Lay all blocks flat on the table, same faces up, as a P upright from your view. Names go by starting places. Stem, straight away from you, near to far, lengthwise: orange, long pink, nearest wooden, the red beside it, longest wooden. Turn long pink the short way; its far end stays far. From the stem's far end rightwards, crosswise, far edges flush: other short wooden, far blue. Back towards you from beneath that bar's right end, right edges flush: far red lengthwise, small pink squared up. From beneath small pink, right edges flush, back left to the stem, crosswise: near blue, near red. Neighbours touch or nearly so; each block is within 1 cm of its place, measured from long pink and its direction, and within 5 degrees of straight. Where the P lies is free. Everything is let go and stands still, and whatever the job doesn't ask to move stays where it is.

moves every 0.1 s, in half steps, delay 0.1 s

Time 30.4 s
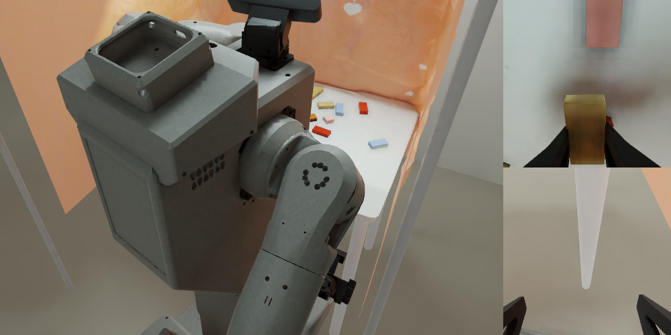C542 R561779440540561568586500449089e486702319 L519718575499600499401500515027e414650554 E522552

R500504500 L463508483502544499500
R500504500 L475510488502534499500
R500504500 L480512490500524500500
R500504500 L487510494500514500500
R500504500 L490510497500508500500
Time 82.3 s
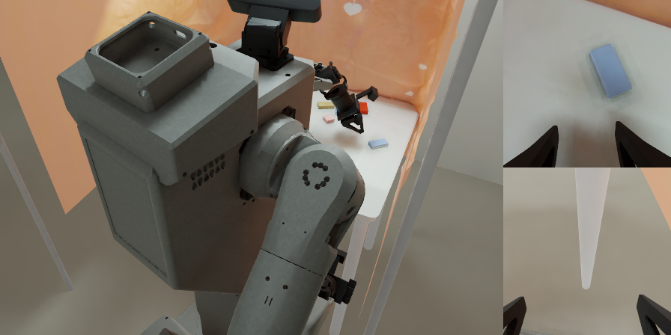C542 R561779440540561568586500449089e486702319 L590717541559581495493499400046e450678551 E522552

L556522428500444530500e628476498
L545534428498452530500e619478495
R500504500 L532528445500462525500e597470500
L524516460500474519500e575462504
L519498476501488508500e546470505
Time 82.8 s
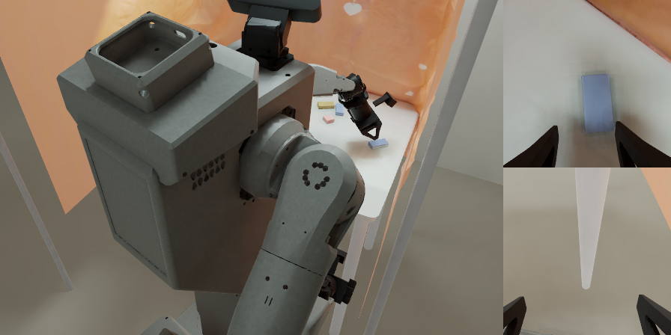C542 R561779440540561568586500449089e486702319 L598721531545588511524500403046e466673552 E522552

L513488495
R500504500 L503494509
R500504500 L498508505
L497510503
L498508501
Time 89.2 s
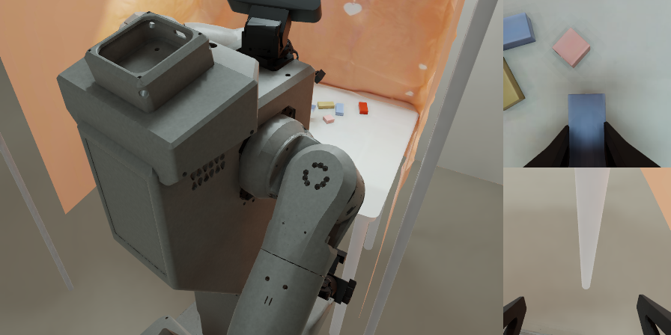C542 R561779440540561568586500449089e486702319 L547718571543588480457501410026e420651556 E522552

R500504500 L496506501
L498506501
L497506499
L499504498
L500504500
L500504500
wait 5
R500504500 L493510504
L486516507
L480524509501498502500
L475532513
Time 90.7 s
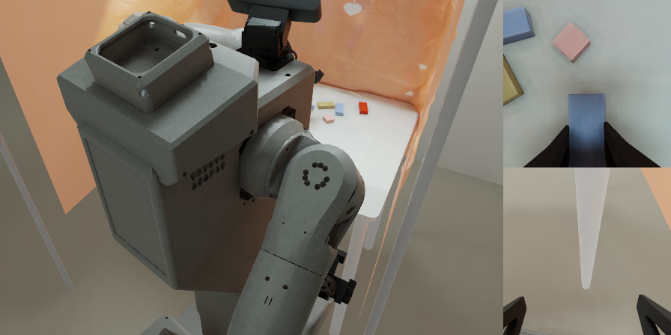C542 R561779440540561568586500449089e486702319 L545720572543588481458500409026e419651556 E522552

L479534512e487524492
L484530508e489526491
L488528502
R499504498 L489526499
L497512503
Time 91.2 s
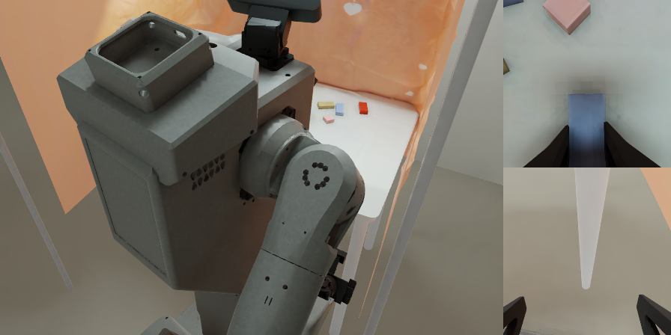C542 R561779440540561568586500449089e486702319 L541727573542589480459499409026e416654554 E522552

R500504500 L499508503
L501506502501502497514
L501504502501502497512
R500504500 L499504503500500500508
R500504500 L499504503
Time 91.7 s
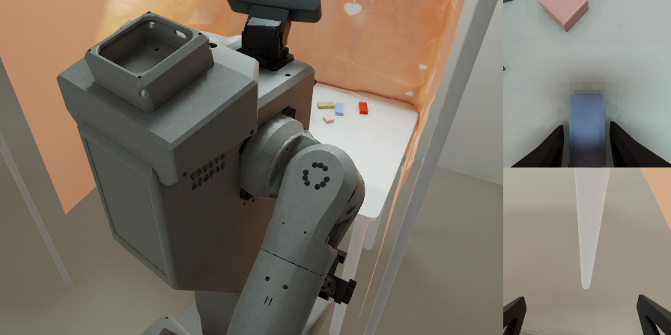C542 R561779440540561568586500449089e486702319 L541727573543588480458500409037e416654554 E522552

R500504500
hold
hold
R500504500
hold
R500504500
hold
hold
R500504500
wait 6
L500490500
L500478500
L505464502501498497500
R499504498 L511452509501494497500
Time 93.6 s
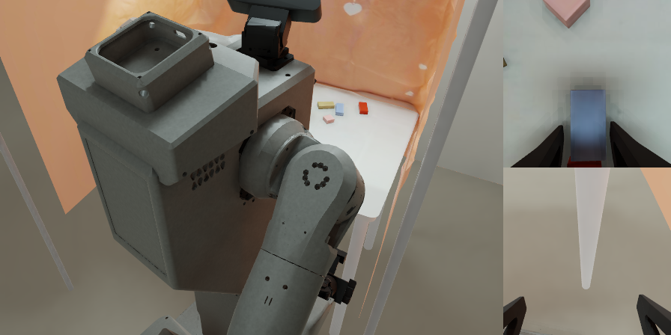C542 R561779440540561568586500449089e486702319 L541725574542589481459500409037e416654554 E522552

L527460516499484496500
R500504500 L542470524497476492500
R500504500 L560488532499466490507
L573504534496458489507
R500504500 L568522525495462491505
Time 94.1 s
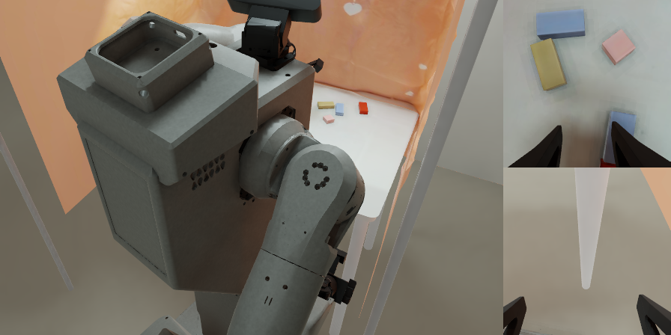C542 R561779440540561568586500449089e486702319 L552714583553585494484503401043e420655555 E522552

L559530518496468493500
L542526513496476495500
R500504500 L532526508496482495500
R498504501 L520518502497490497500
R500504500 L511514502499494498500
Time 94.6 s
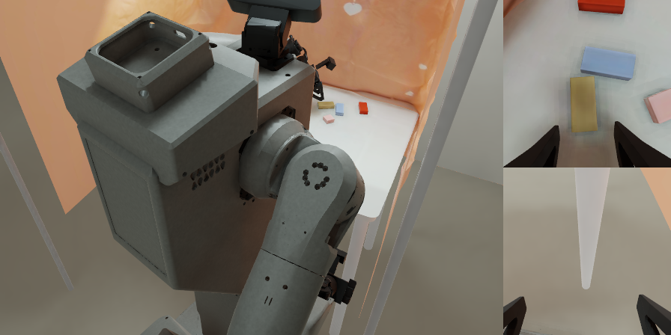C542 R561779440540561568586500449089e486702319 L562718587557582504505502400044e427662555 E522552

R500504500 L506508498e504492505
L502504499e502488506
L503496501
L506488506
R500504500 L503496503
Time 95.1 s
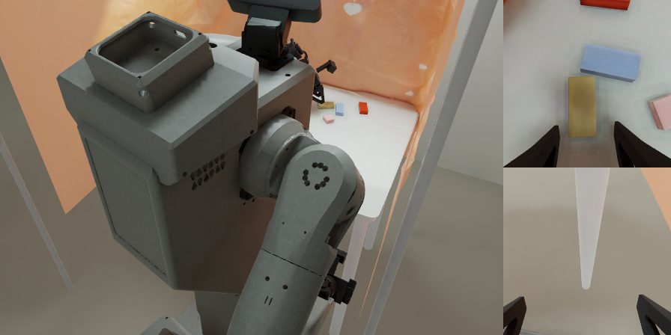C542 R561779440540561568586500449089e486702319 L563719587557582503506500400044e428662555 E522552

L500504500
L500506500
L500504500
R500504500
hold
L500504500
L500504500
R500504500 L500504500
L500504500
L500504500
L506512500
L513522500
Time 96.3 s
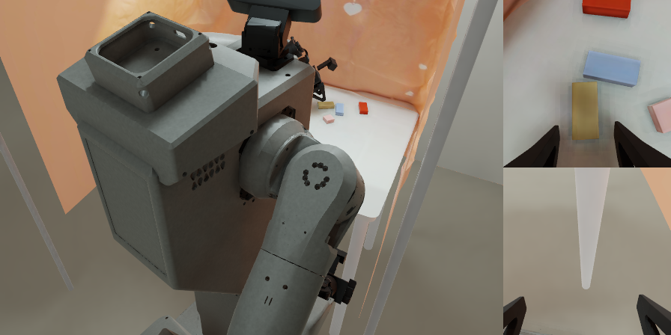C542 R561779440540561568586500449089e486702319 L563719587558582504506501400044e429662555 E522552

L515528499
L519530493
L515528495
L511526496e515494506
L508520499e513488506
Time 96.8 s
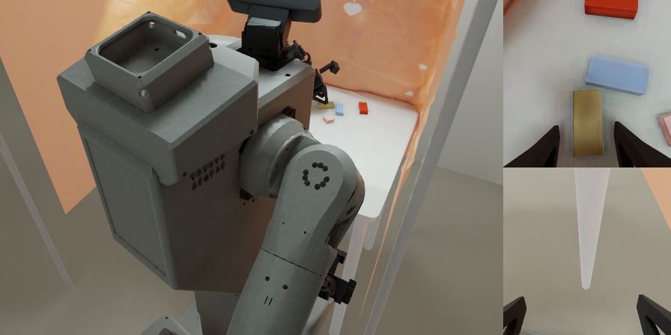C542 R561779440540561568586500449089e486702319 L566725587557582504506501400044e431663556 E522552

R500504500 L509508501
L517492507
L513502500
L508510497
L506510498e506492504
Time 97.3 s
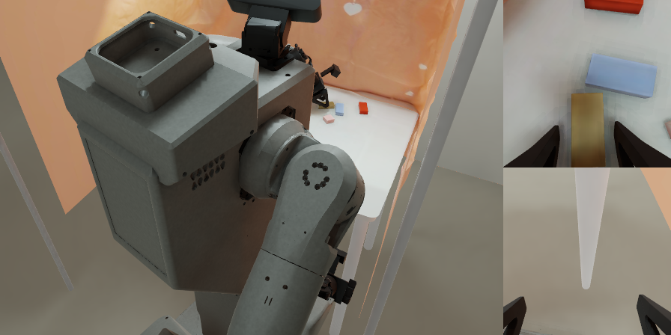C542 R561779440540561568586500449089e486702319 L567726588558582504506501400044e433661556 E522552

L504508499500498500495e504490505
L504502499500498500495
L506494500501500497492
L503502497500500500492
L502504499500500500492
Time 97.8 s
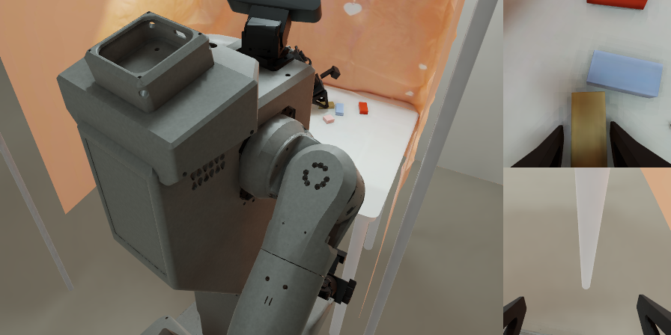C542 R561779440540561568586500449089e486702319 L567727588557582505507501400033e433660557 E522552

L502504499500500500492
L501504497500500500492
L501504497500500500492
R500504500 L500504500500500500492
L500504500500500500495
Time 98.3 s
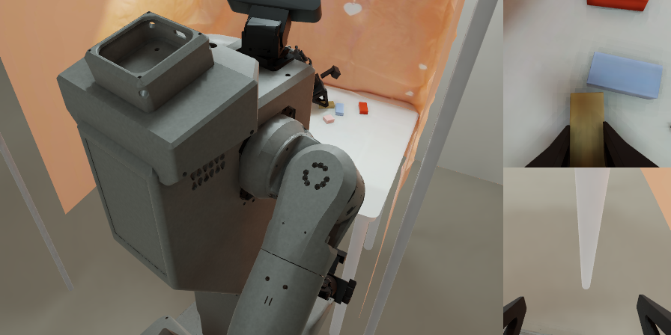C542 R561779440540561568586500449089e486702319 L567727588557582505507501400025e433660557 E522552

L500504500500500500495
L500490500500500500506
L500478500
L495464504500504500500
L491452510500506500500
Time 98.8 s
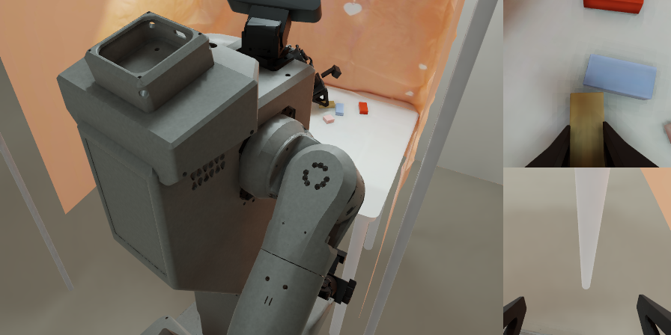C542 R561779440540561568586500449089e486702319 L568724586557582503505500400025e433658557 E522552

L470456529502516499500
L454468539502524499500
L435484556502534499500
R500504500 L422492573504538501500
L423502571504536501500
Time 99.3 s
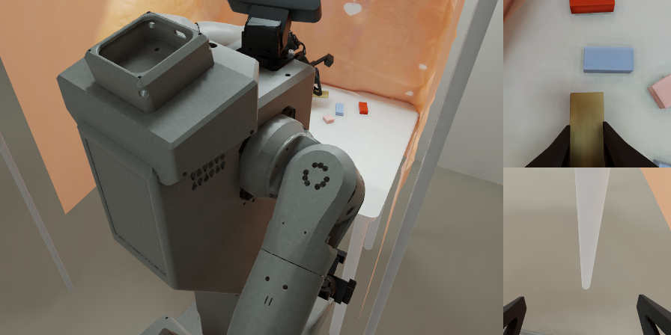C542 R561779440540561568586500449089e486702319 L559717591557582489482499402025e429652558 E522552

L437500564504532499500e490512497
L455508543502524499500e498526494
L465524527500518500500
L472536505497512503500
L484522503499506503500
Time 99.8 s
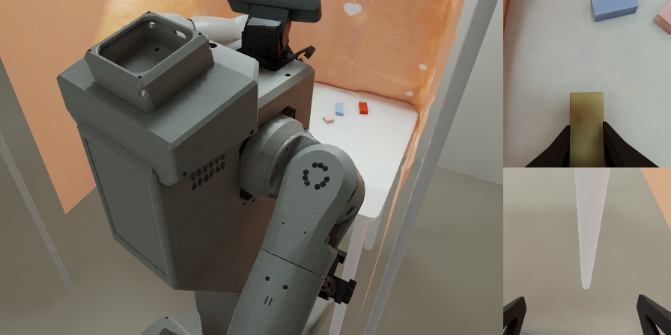C542 R561779440540561568586500449089e486702319 L545718604552582477460500409025e427652558 E522552

L497508503
hold
hold
R499504498
hold
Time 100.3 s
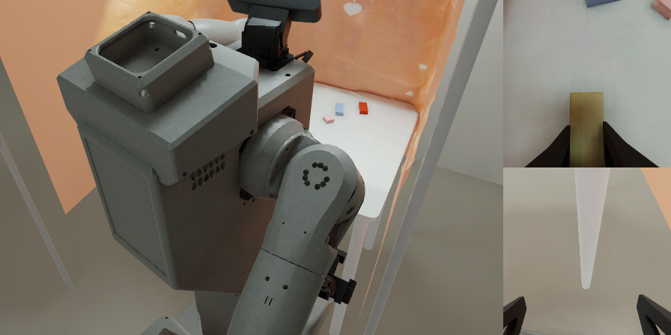C542 R561779440540561568586500449089e486702319 L545719603552582477459500409025e428652558 E522552

R499504498
R497504499
R500504500
R500504500
R500504500
R498504501
R500504500
R500504500
R500504500 L493508504
L484514508
L477526512
R500504500 L474534511
L474536511
L479534507e491526492
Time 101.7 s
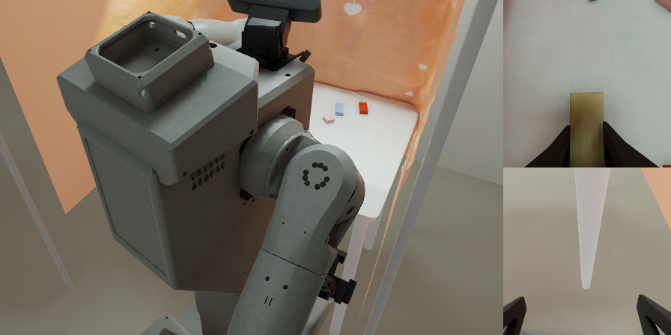C542 R561779440540561568586500449089e486702319 L542722606553582477458501409025e427653557 E522552

L485528505e494526494
L487530500
L489528498
L494514502
L496510501500498500514
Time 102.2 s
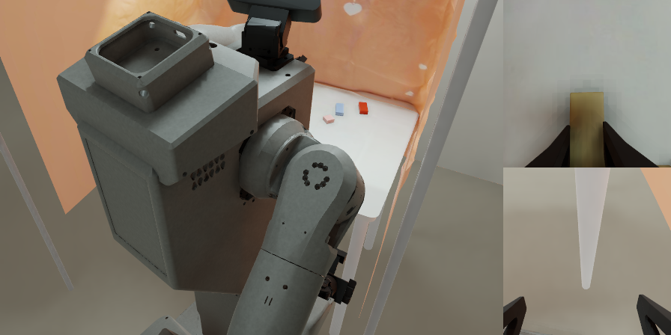C542 R561779440540561568586500449089e486702319 L540726606552582477458501409025e426656556 E522552

L498508501500498500511
R499504498 L497508499500500500507
R500504500 L496506501
R500504500 L496506501
L498506501
L498506501
R498504501 L498504501
R500504500 L500504500
L500504500
L500504500
R500504500 L500504500
L500504500
R500504500 L502504499
L500504500
L500504500
L501504497
L500504500
L500504500
L500492500
R500504500 L500478500
L503466497501502502500
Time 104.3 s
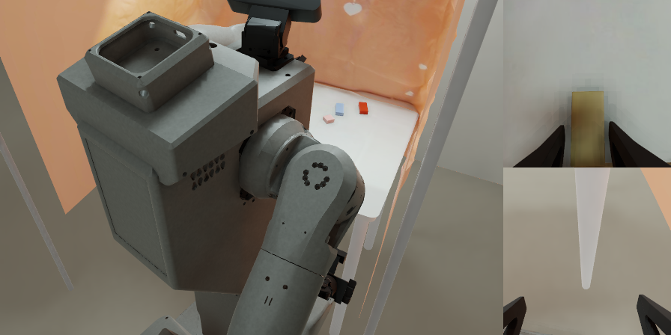C542 R561779440540561568586500449089e486702319 L539725606552582477458501409036e426655557 E522552

L509456490501506504500
L525460468506518511500
L538466451510528516500
L562478422515544520511
R500504500 L580486401518554521511
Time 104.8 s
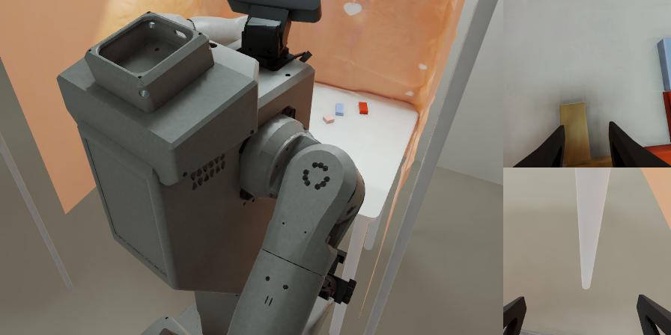C542 R561779440540561568586500449089e486702319 L542718600541588474446500416037e429652558 E522552

L591492389522560522507e591506511
R498504501 L590496387526560521500e595512506
L577510398522552516500
L559524408518544515500
L546516436516532509500
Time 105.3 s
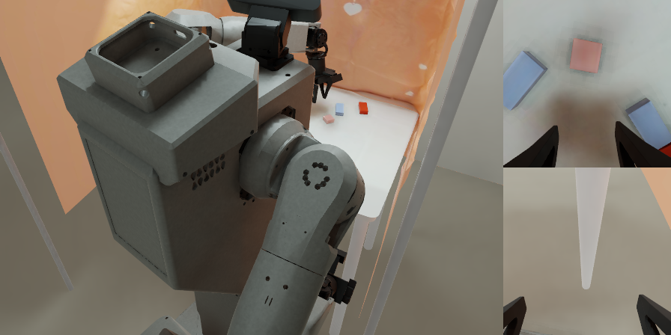C542 R561779440540561568586500449089e486702319 L561719573510598481412500453046e449651560 E522552

L534506459512524504500e539520495
L522502478507514502500e521526495
L514510485504506501500
L498522488
L499514496
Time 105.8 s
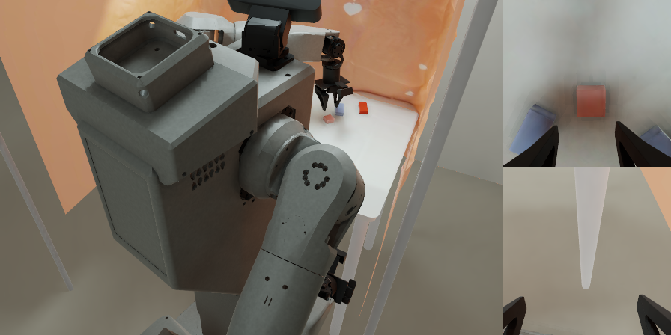C542 R561779440540561568586500449089e486702319 L566720568505599487407500463046e457652559 E522552

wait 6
R500504500
hold
hold
hold
R500504500
L501514497
L501524497
L502532495
R499504498 L503538490
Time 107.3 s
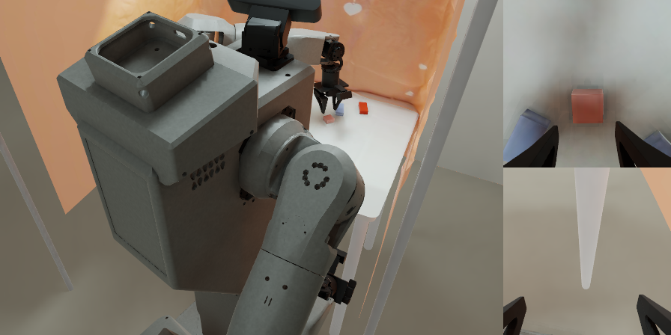C542 R561779440540561568586500449089e486702319 L567722567506599488407501463046e457654559 E522552

L502534493
L500528494e500530494
L501520497e500528494
R500504500 L498522494
L496518495498500501495
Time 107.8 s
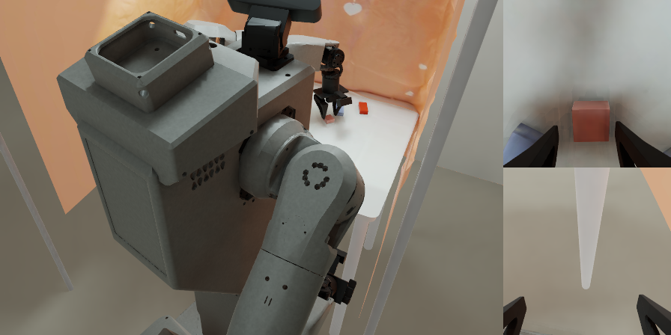C542 R561779440540561568586500449089e486702319 L567727567506599488407501463046e457658558 E522552

L501508496498500501495
L501504497500500500492
R500504500 L502504499500500500492
L501504497500500500492
L501504497500500500492
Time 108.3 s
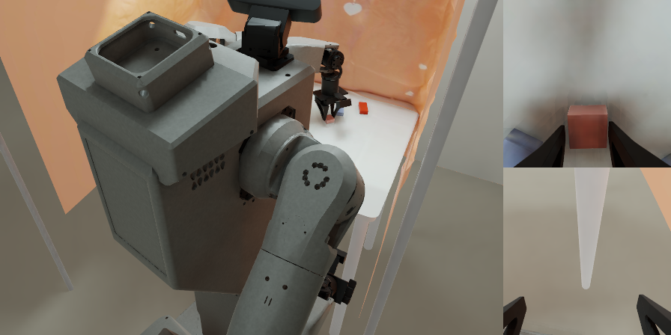C542 R561779440540561568586500449089e486702319 L567728567505599488407500463032e457658558 E522552

R500504500 L502504499500500500492
L500504500500500500492
L500504500500500500492
L500504500500500500495
L500504500500500500495
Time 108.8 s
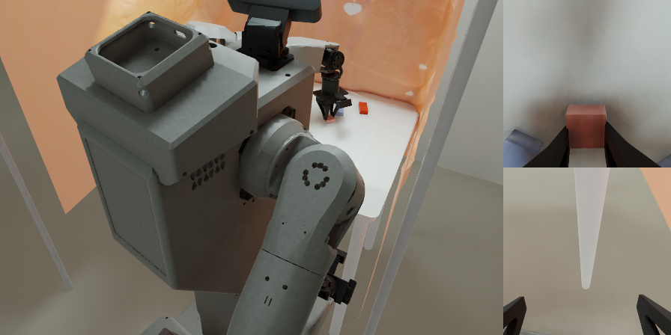C542 R561779440540561568586500449089e486702319 L567728566505599488407500463027e457658558 E522552

L500490500500500500506
L498476501
L495464504500504500500
L494454508499508498500
L486458520499520498500
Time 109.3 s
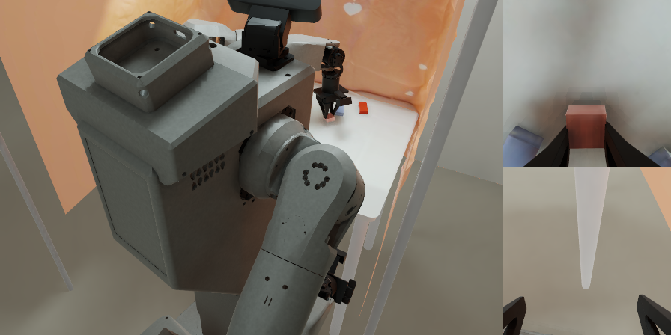C542 R561779440540561568586500449089e486702319 L566723566504599487406500465027e457656559 E522552

L476466527499530498500
L464482538500542500500
L456490545502552499500
L452498550502556499500
L447504550500556500500
